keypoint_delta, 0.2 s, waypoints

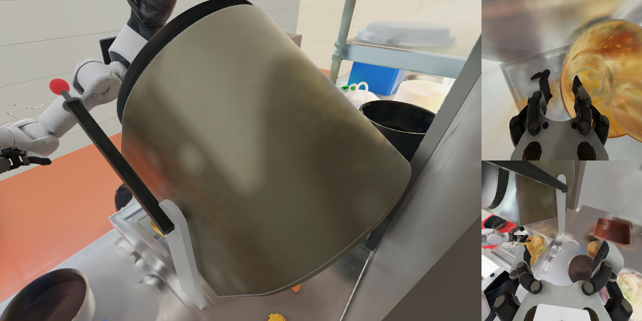R -440 324 356, 93 29 -22, -23 0 -97, 121. L -78 785 628, 24 76 -60, -83 -16 -53, 40. Camera 846, 0 60 80, 100 0 0

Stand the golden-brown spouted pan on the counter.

L501500500504501503496499498
